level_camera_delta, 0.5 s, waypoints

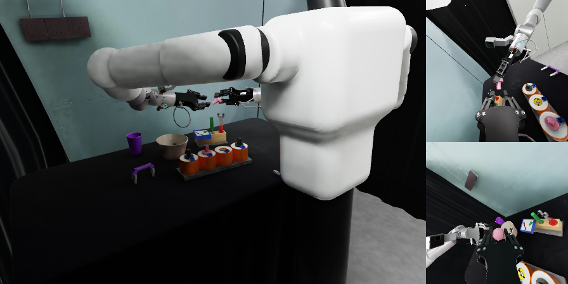R 24 278 1108, -92 16 35, 35 72 59, 34. L -34 283 1080, 81 22 54, 36 54 -76, 29. Camera 525, 0 39 92, 100 1 0

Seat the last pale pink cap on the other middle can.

R500500500500500500466 L534508523500499499501
